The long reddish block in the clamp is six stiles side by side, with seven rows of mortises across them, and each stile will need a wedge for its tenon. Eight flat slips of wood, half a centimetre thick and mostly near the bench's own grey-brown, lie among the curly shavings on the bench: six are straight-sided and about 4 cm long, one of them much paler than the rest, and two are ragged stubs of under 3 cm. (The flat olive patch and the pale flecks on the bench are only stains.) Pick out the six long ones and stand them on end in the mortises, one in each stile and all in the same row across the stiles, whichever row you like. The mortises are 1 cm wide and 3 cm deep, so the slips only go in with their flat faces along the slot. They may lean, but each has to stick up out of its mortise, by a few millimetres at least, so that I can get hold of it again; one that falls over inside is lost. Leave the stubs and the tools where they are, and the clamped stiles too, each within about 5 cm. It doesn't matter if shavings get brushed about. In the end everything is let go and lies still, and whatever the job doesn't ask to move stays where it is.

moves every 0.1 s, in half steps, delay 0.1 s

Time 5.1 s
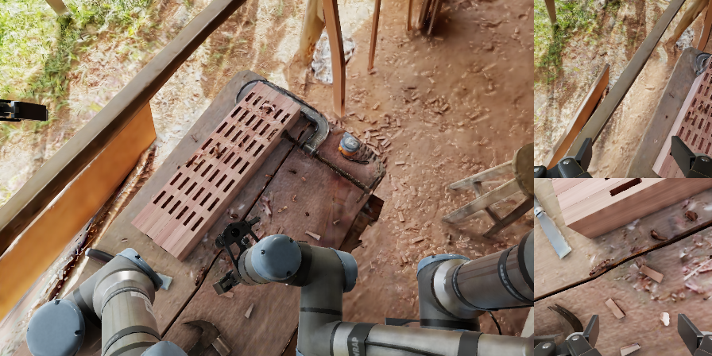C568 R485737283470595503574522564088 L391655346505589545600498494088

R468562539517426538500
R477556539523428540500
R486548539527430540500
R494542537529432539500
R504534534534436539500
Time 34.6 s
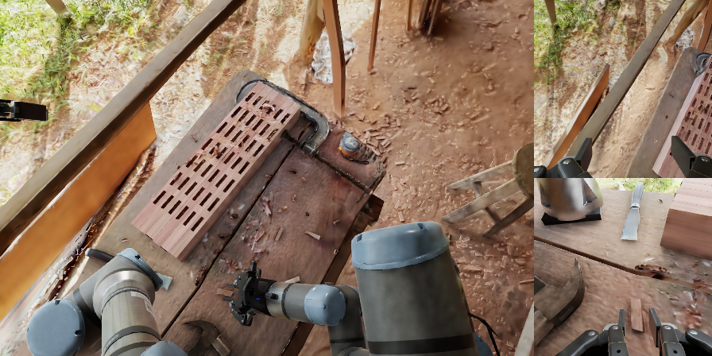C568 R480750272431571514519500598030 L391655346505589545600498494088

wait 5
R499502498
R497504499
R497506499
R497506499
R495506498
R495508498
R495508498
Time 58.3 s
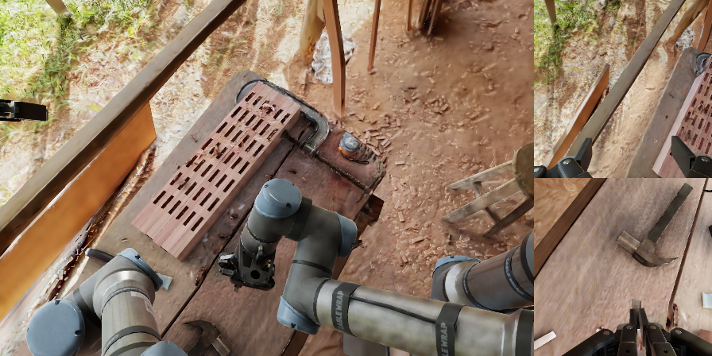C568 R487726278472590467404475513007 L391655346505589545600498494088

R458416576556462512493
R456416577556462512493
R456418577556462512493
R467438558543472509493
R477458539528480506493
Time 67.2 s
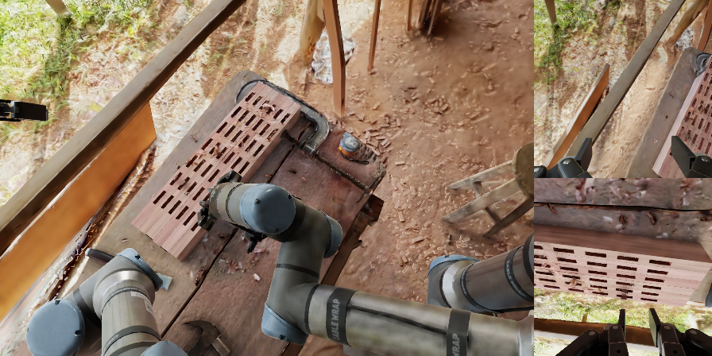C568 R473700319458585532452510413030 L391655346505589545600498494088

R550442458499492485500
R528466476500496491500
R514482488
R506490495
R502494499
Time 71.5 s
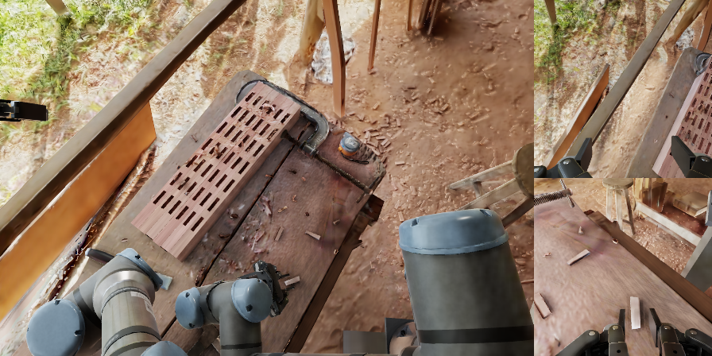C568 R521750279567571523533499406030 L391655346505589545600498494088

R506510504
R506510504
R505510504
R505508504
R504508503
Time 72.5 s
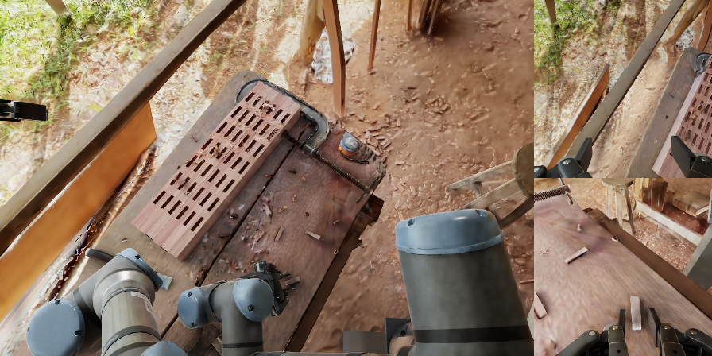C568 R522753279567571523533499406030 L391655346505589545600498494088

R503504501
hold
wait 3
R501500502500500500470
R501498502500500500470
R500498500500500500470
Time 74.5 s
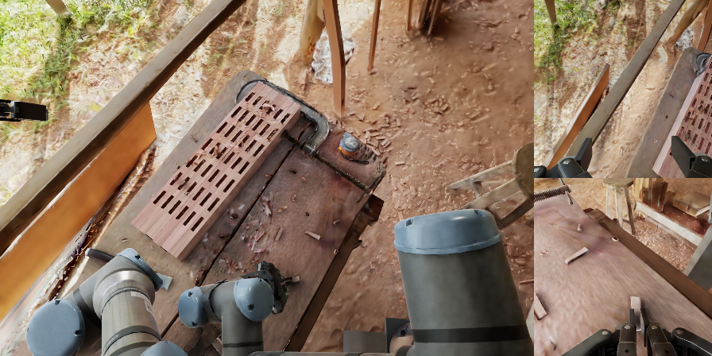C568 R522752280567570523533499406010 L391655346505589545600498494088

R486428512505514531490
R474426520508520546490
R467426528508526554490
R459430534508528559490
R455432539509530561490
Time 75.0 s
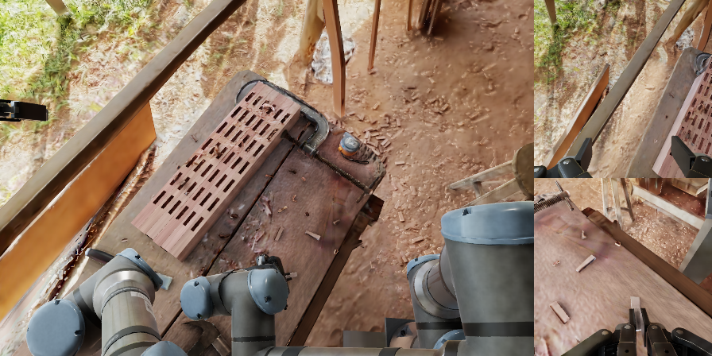C568 R518741283554582520524508403010 L391655346505589545600498494088

R451434541509530561490
R450436542509530561490
R449436544509530561490
R447438545509530561490
R448438547510530562490
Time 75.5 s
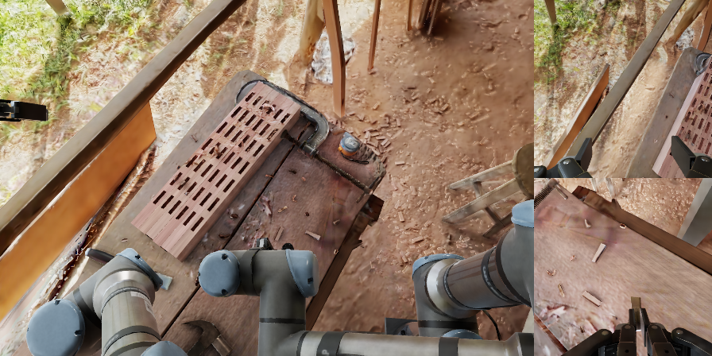C568 R510732289528594518505517402010 L391655346505589545600498494088

R446438548510530562490
R446438548510530562490
R444438549510530562490
R444440549508530563490
R444440549507530562490
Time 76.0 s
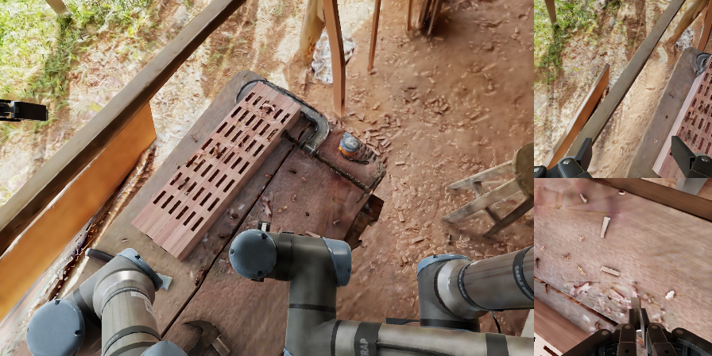C568 R501723296500598521483520403010 L391655346505589545600498494088

R458454537506522546490
R473468525505514531490
R488482515503508519490
R495492507502504508490
R499498503
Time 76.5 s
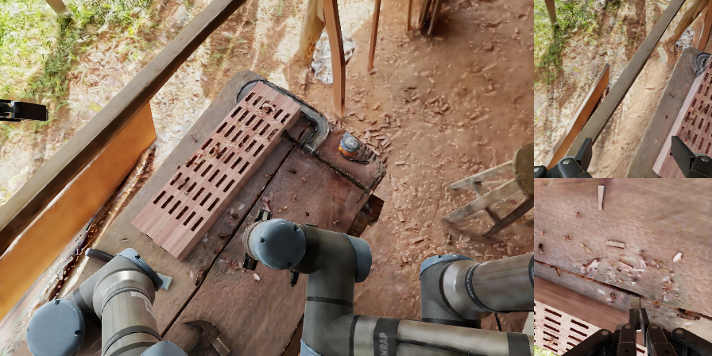C568 R496717301482595524471518406010 L391655346505589545600498494088

hold
hold
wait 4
R495500503499500503490
R479504511501502506490
R456508523500506513490
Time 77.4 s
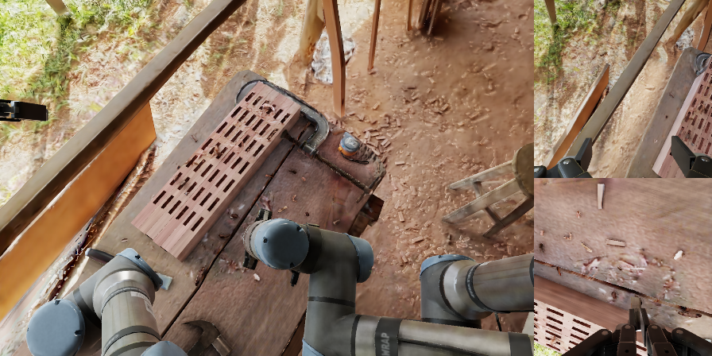C568 R495717301481595524470518406010 L391655346505589545600498494088

R431514540502510521490
R406518557502516530490
R386520572504520538490
R376524586505522545490
R372528597507524548490
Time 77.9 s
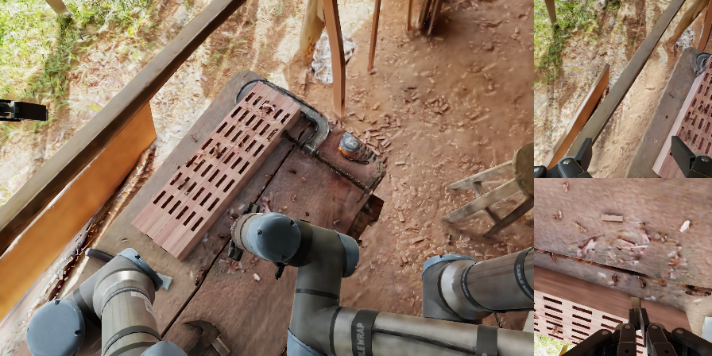C568 R483720308470592527461515409010 L391655346505589545600498494088

R378530603508524550490
R387532608509524552490
R402530607508524550490
R420530602509522547490
R437526591506520542490
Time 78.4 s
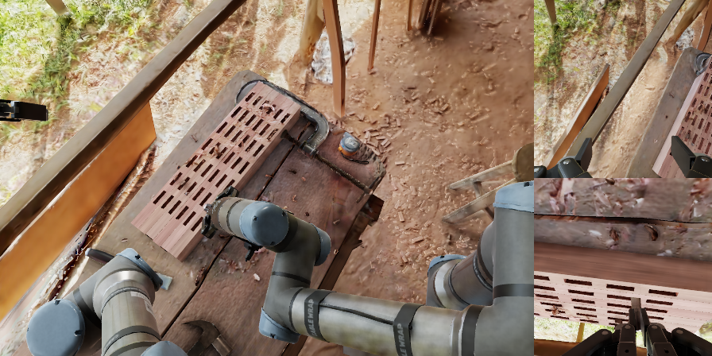C568 R465725325450579536447505416010 L391655346505589545600498494088

R454522576507516535490
R468516557505512527490
R479510538504508516490
R488506524503504510490
R494502514
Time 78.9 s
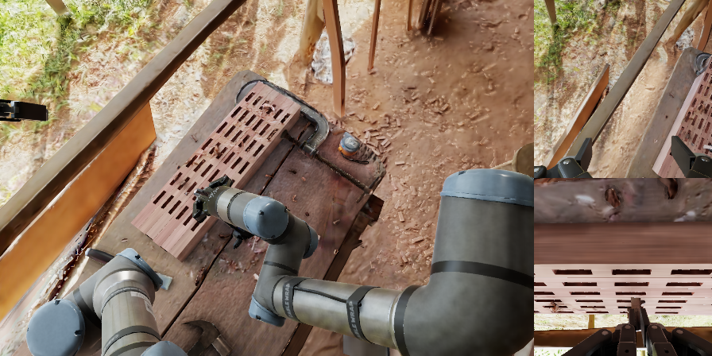C568 R460727333443571541442500419010 L391655346505589545600498494088

R497500508
R498500505
R497500504
hold
hold
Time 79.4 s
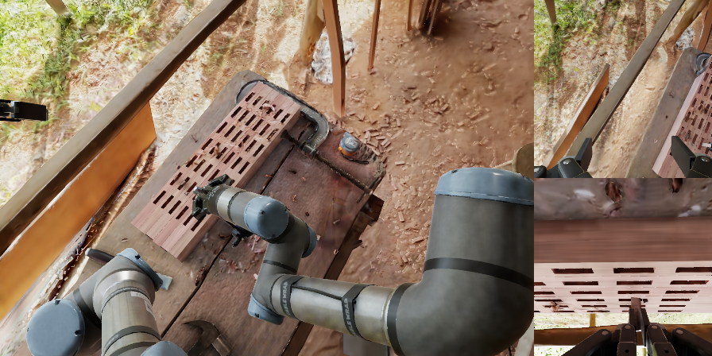C568 R460727333443571542441500419010 L391655346505589545600498494088

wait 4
R499504498
R497508499
R497510499
R497510499
R499508498
R499508498
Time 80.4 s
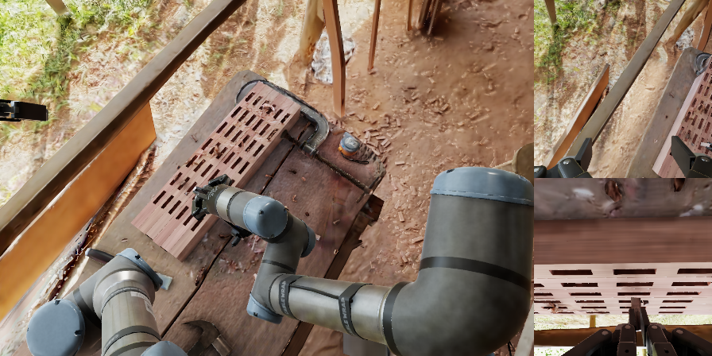C568 R460728334443571542441500419010 L391655346505589545600498494088

R499508498
R499508498
R499510498
R501510497
R501512497
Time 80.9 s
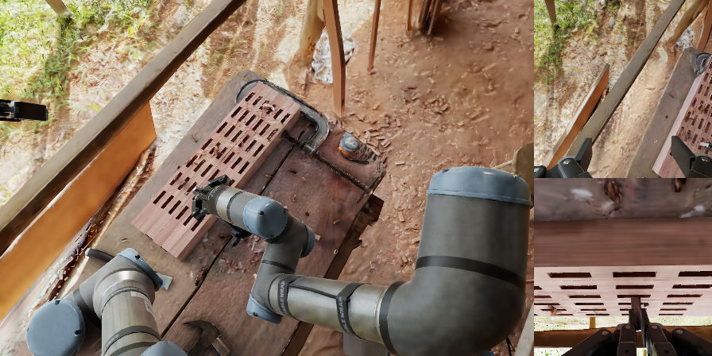C568 R459729334442570542441500419010 L391655346505589545600498494088

R501512497
R502514499
R504516498
R500500500500500500490
hold
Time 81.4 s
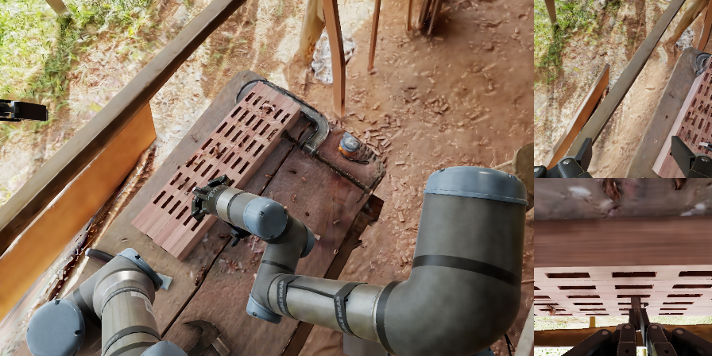C568 R459729334442570542441500419010 L391655346505589545600498494088

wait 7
R504498498
R506496495
R508494494499500498490
R510492493
R508496494
R506500495
R504502495
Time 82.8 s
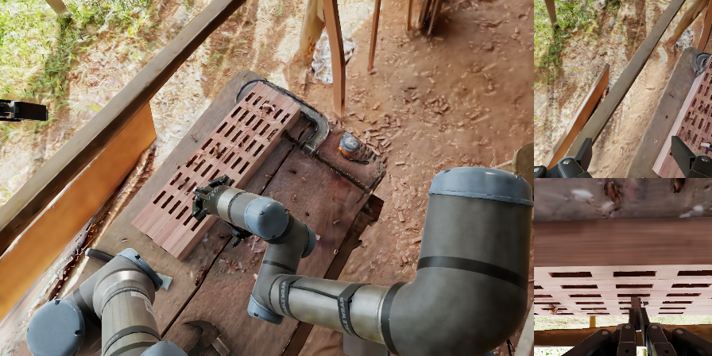C568 R460729334442570542441500419010 L391655346505589545600498494088

R503506496
R503506496
R501508497
R501510497
R501512497
R501512497
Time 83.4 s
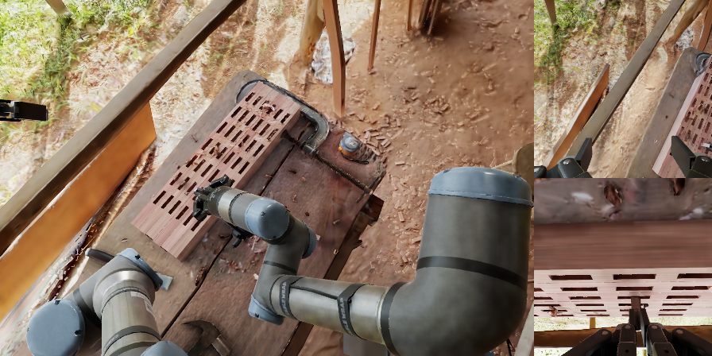C568 R460729333442570542441500419010 L391655346505589545600498494088

R501512497
R502512499
R502512499
R502510499
R502510499
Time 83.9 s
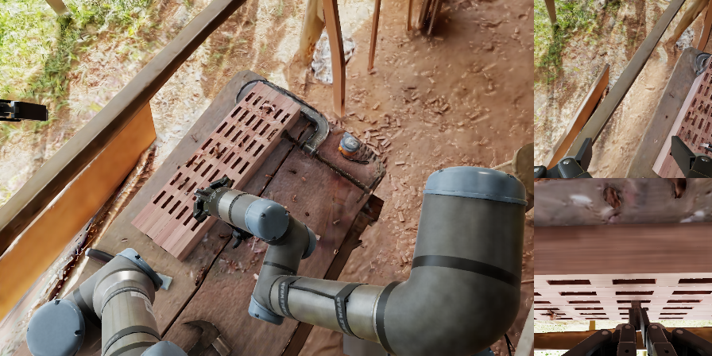C568 R460731333442570542441500419010 L391655346505589545600498494088

R502508499
R502510499
R502510499
R502510499
R502510499
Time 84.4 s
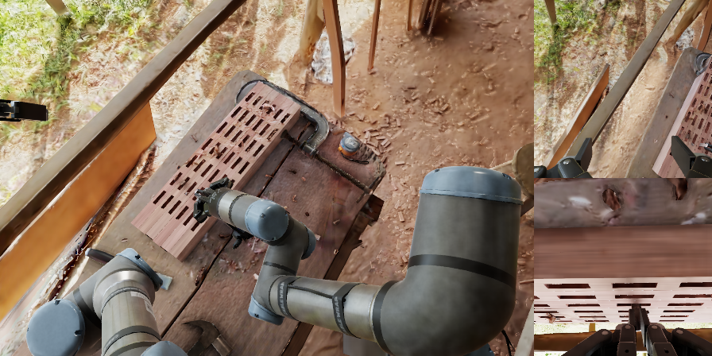C568 R460732333442570542441500419010 L391655346505589545600498494088

R502510499
R504510498
R504508498
R504506498
R502504499
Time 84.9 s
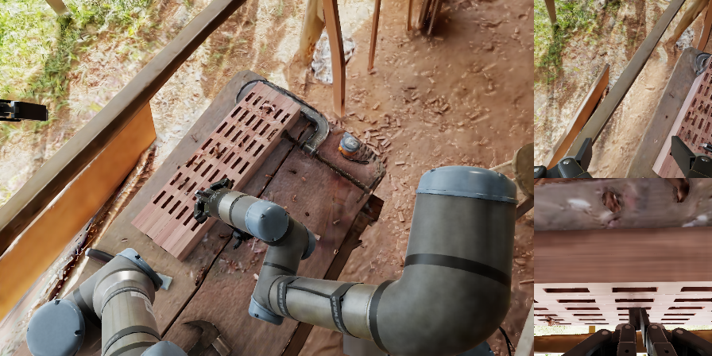C568 R460733333442570542441500419010 L391655346505589545600498494088

hold
hold
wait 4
R499498498499500498521
R499498498499500498521
R499498498499500498521
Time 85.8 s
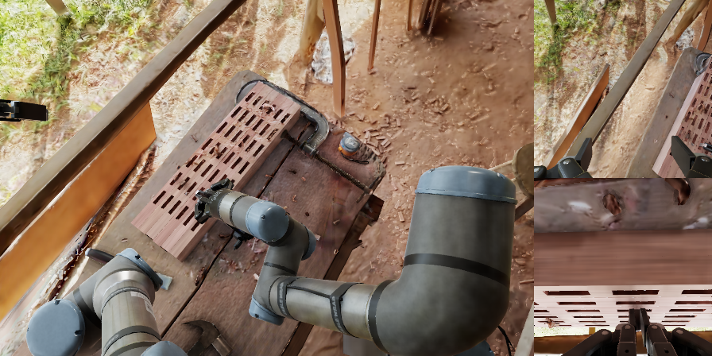C568 R461734333443571542441500419014 L391655346505589545600498494088

R499498498498500501521
R497476499499500503511
R498456501
R510432497487508497500
R522414495475516495500
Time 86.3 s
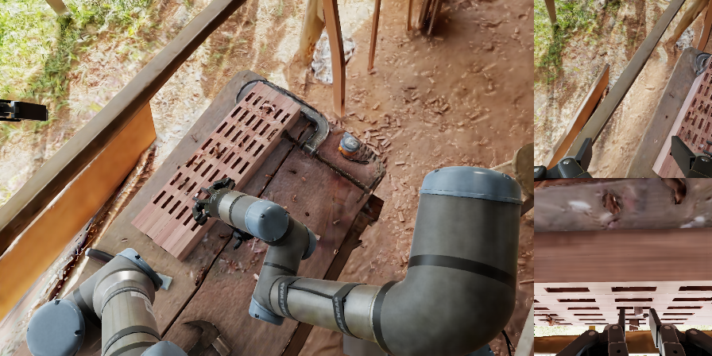C568 R461730333443572541441499420031 L391655346505589545600498494088

R537406490464524491500
R551400485456530489500
R562400481453532488500
R569402480451534487500
R555424485461526491500
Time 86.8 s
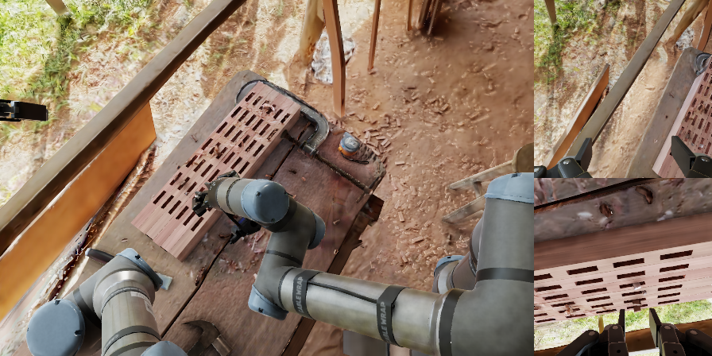C568 R467717331452581532431487429031 L391655346505589545600498494088

R539448489474518493500
R524470494485510497500
R512484498492506497500
R506492499
R503496501
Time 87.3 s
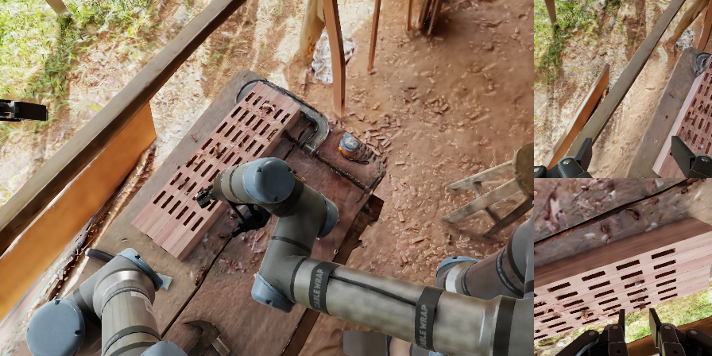C568 R472710329457586526425482437031 L391655346505589545600498494088

hold
hold
hold
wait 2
R505514502497502499500
R527548500481508494500
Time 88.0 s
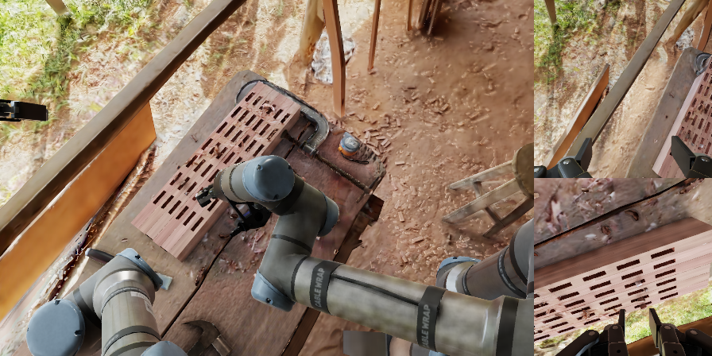C568 R472710329457586526424481437031 L391655346505589545600498494088

R560598494458520484500
R602646484429534476500
R640680471402552467500
R667690452381568462500
R637646456403558469500
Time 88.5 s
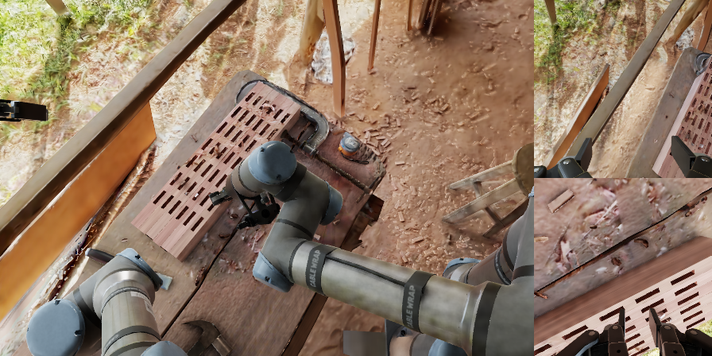C568 R485729327469595503414473457031 L391655346505589545600498494088

R644628444393570467500
R640604435389580467500
R638586431379590466500
R624564434379594466500
R600540446392586470500
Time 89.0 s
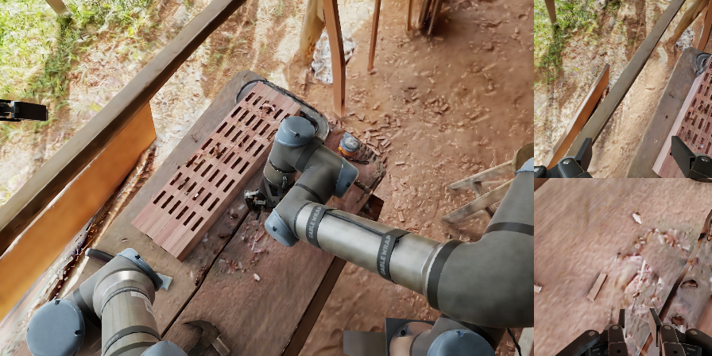C568 R508748317476585453403482517031 L391655346505589545600498494088

R570520462416568476500
R544510477444546484500
R525504487468526490500
R512502494484514495500
R505500497492506497500
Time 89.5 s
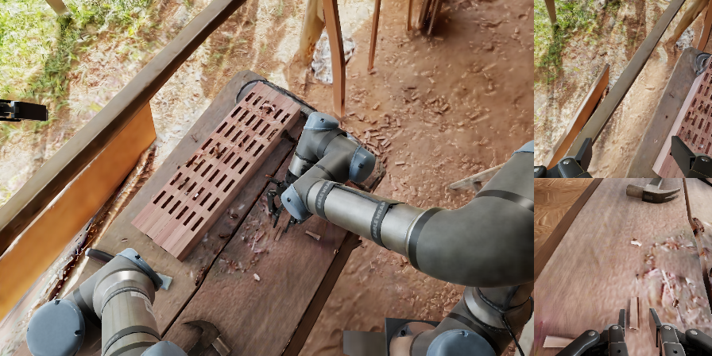C568 R515749314470572437409498542031 L391655346505589545600498494088

R503500496
hold
hold
hold
hold
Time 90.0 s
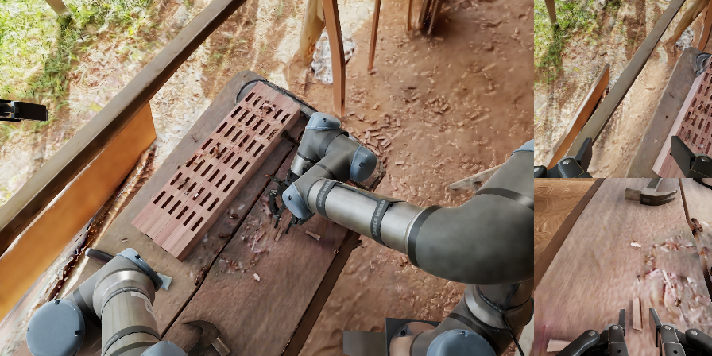C568 R516750313470571436410500543031 L391655346505589545600498494088

R500504500
R499506498500502500500
R499508498
R498508496
R498510496500504500500
R498508496
R498508496
R498508496
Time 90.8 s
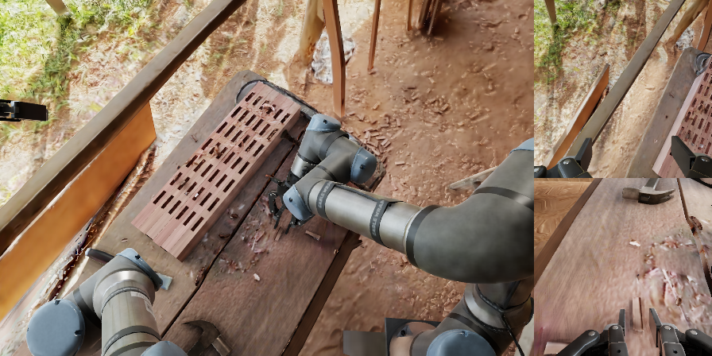C568 R515751313468571437410500544031 L391655346505589545600498494088

R498508496500502500500
R497508495
R497508495500504500500
R498508496
R498508496
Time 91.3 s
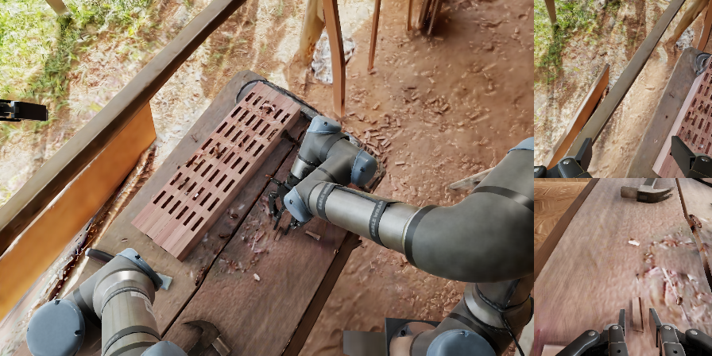C568 R515752312467571437411500546031 L391655346505589545600498494088

R499508498
R499506498
R499506498
hold
hold
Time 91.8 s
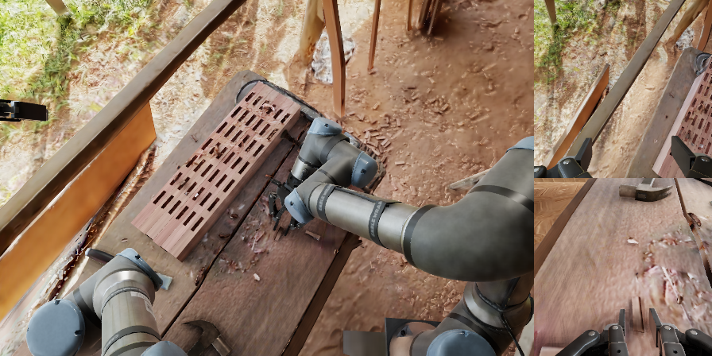C568 R515753312467571437412500547031 L391655346505589545600498494088

hold
hold
hold
R500500500500498500470
R500500500500498500470
R500500500500498500470
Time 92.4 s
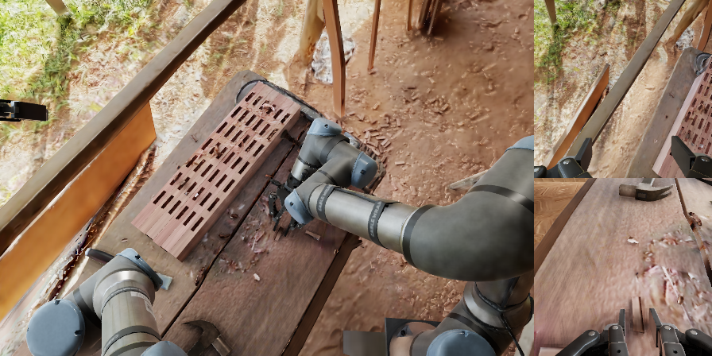C568 R515753312467571437411500546030 L391655346505589545600498494088

hold
R499498503501500502483
R501498502501500502490
R501498502500500500490
R500498500500502500490
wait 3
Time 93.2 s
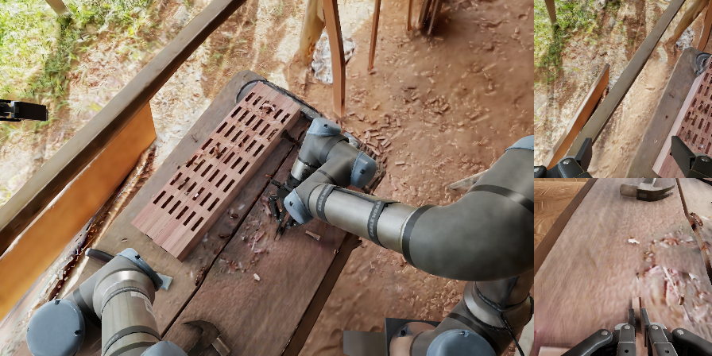C568 R515753312467571437411500546011 L391655346505589545600498494088

hold
R500480500
R500462500
R498452501515490503490
R497446504528480506490
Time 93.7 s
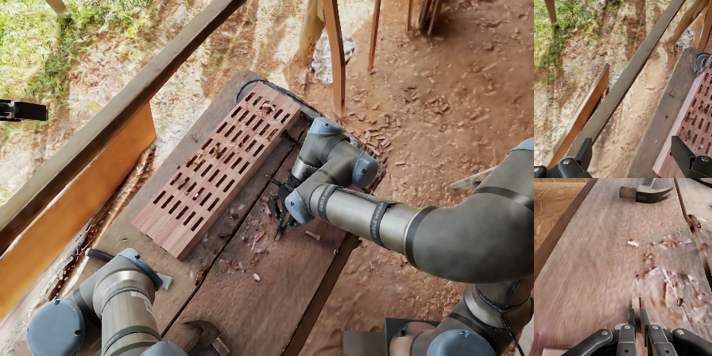C568 R515749312467571438411499546011 L391655346505589545600498494088

R494448505541472510490
R491452505548466511490
R488454506554464513490
R486454507556462512490
R484454508556462512490
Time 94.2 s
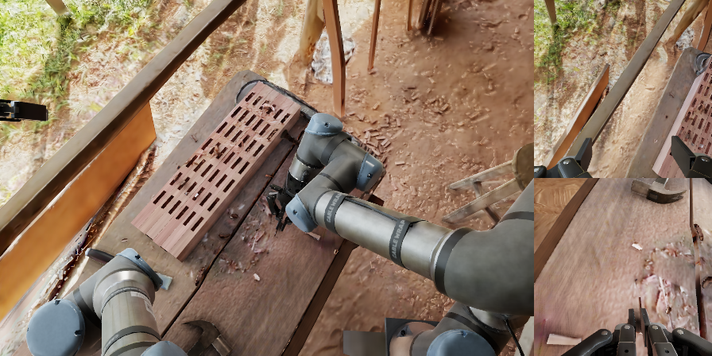C568 R514742313471582450406486531011 L391655346505589545600498494088

R482454509556462512490
R481454507557462514490
R480456508557462514490
R480456508557462514490
R478456509557462514490
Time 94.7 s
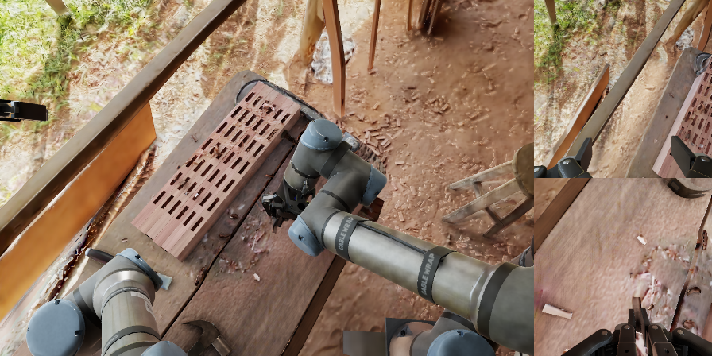C568 R511736314473592471404474506011 L391655346505589545600498494088

R479454511557462514490
R479454511556462512490
R479454511557462511490
R476454510557462511490
R476454510558462513490
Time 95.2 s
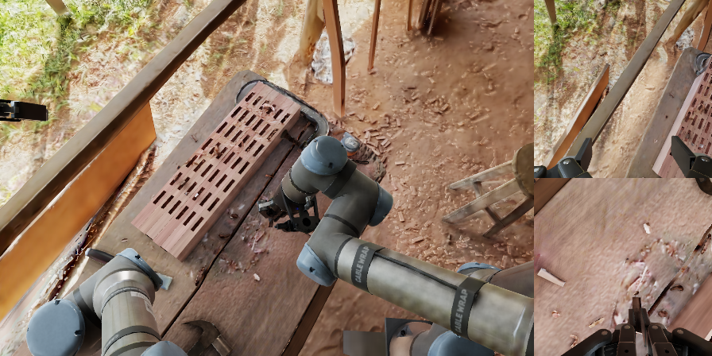C568 R508729316470595493407469479011 L391655346505589545600498494088

R476454510557462514490
R481466507543470509490
R487476505530480505490
R492486502517488502490
R496494500510494502490
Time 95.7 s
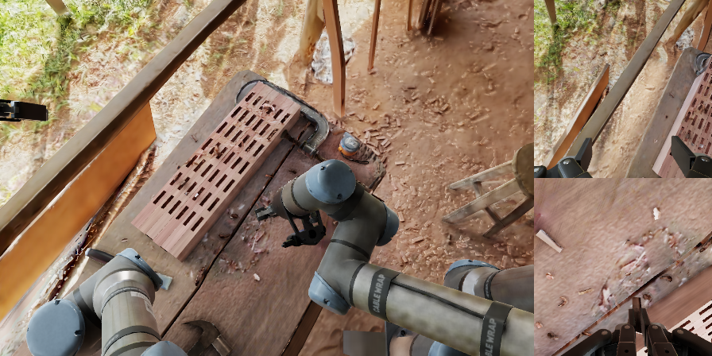C568 R506723317465593510414472458010 L391655346505589545600498494088

hold
hold
hold
hold
hold
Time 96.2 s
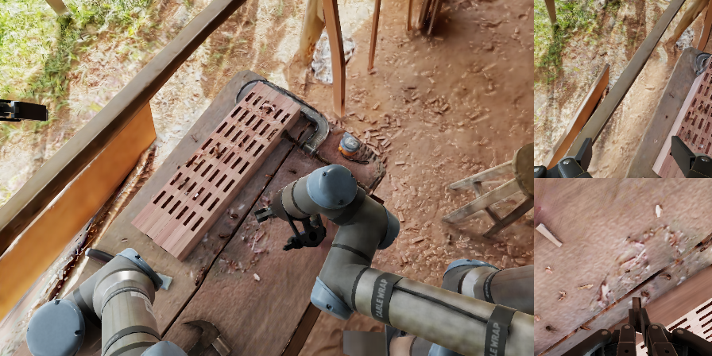C568 R505723317464593512414473456010 L391655346505589545600498494088

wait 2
R493502504500498500490
R473504514508492503490
R445506528519484506490
R411508541531474509490
R381510552544466511490
R358512557555460515490
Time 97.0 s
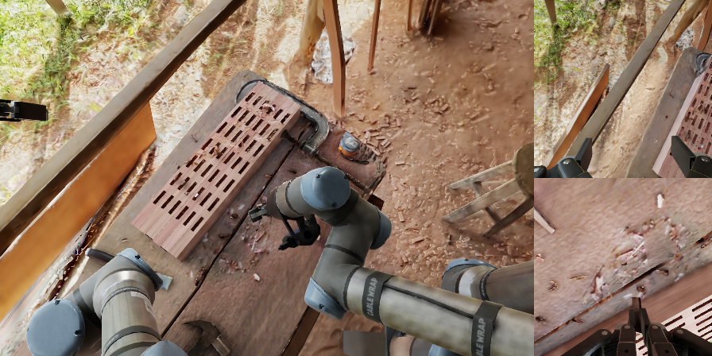C568 R498724321461591517419475447010 L391655346505589545600498494088

R345514557560458516490
R344514551563458517490
R351514543562462515490
R366512533557466514490
R390510523548472511490
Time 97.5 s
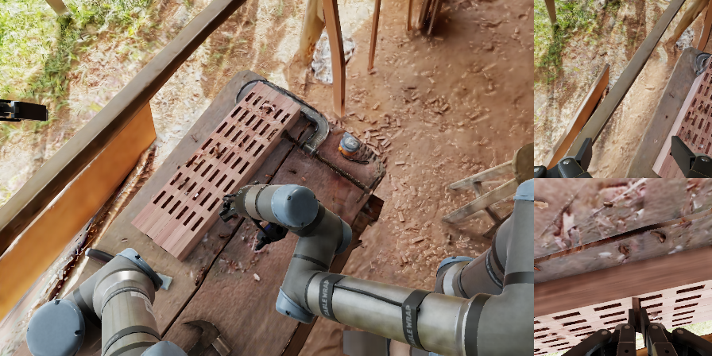C568 R474727329448578535435491424010 L391655346505589545600498494088

R420508514538480508490
R448504509525488505490
R469502505515492503490
R484500504508496503490
R492500502
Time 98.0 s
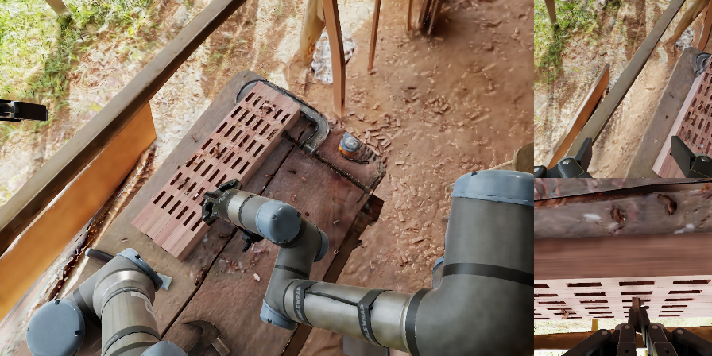C568 R466727330443571541441499419010 L391655346505589545600498494088

R496500502
hold
hold
hold
hold
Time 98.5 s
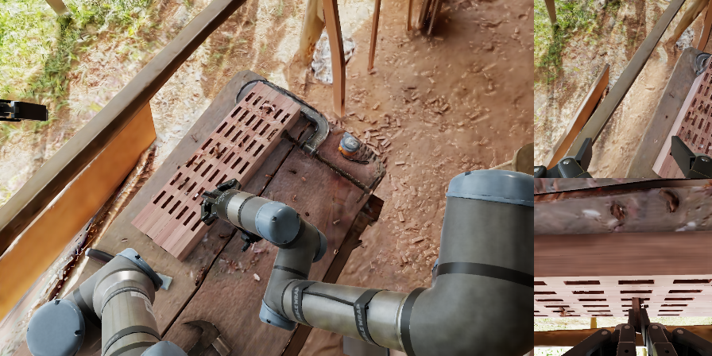C568 R465727331442570541441500419010 L391655346505589545600498494088

hold
R500504500
R501508497
R501508497
R501510497
R503510496
R504512498
R504512498
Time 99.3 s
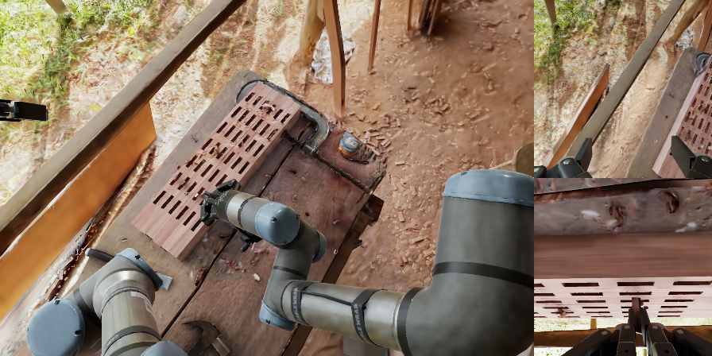C568 R465728331442570542441500419011 L391655346505589545600498494088

R502510499
R502510499
R502512499
R502512499
R502512499
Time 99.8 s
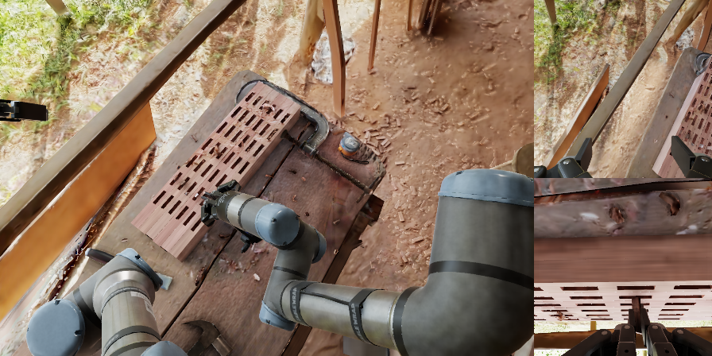C568 R465730331442570542441500419011 L391655346505589545600498494088

R502512499
R502512499
R504512498
R504510498
R504510498
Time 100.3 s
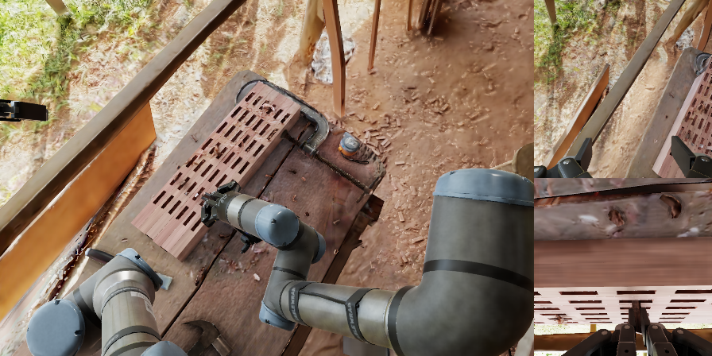C568 R465731331442570542441500419011 L391655346505589545600498494088

R502508499
R502510499
R502510499
R502510499
R502510499
